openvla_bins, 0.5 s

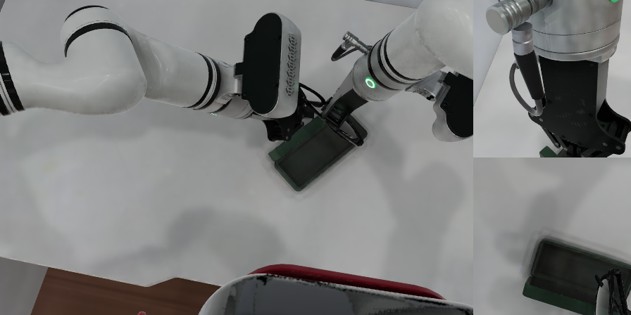R 133 -71 710, -18 15 97, -54 81 -23, 4. L 92 -61 687, 64 9 76, -8 100 -5, 0. Camera 812, 0 -35 -94

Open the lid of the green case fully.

134 135 129 145 129 98 0 100 127 121 123 115 104 0
